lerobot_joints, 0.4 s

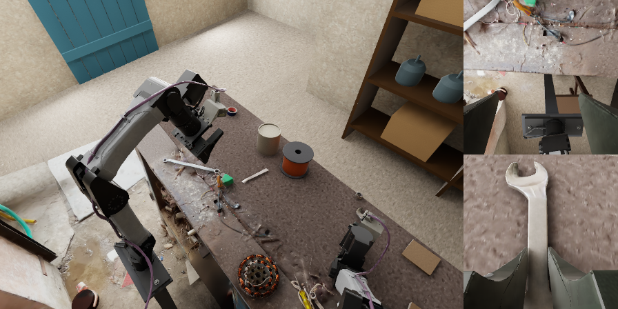R joints 23 138 87 30 13 6, 593 -96 11, 93 15 -34, 16 -99 -1, 21. L joints 11 86 109 -87 5 10, 279 357 288, 45 0 -89, -1 -100 0, 87. Camera -4 -133 845, 45 53 -72, 76 -65 0
{"right_j1.pos": 23.0, "right_j2.pos": 138.4, "right_j3.pos": 87.3, "right_j4.pos": 30.5, "right_j5.pos": 12.7, "right_j6.pos": 5.7, "right_grip.pos": 24, "left_j1.pos": 10.9, "left_j2.pos": 86.3, "left_j3.pos": 109.2, "left_j4.pos": -86.6, "left_j5.pos": 4.9, "left_j6.pos": 10.4, "left_grip.pos": 100}

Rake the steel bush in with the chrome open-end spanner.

{"right_j1.pos": 20.5, "right_j2.pos": 148.5, "right_j3.pos": 108.2, "right_j4.pos": 21.1, "right_j5.pos": 13.5, "right_j6.pos": 4.9, "right_grip.pos": 0, "left_j1.pos": 10.9, "left_j2.pos": 86.3, "left_j3.pos": 109.2, "left_j4.pos": -86.6, "left_j5.pos": 4.9, "left_j6.pos": 10.4, "left_grip.pos": 100}
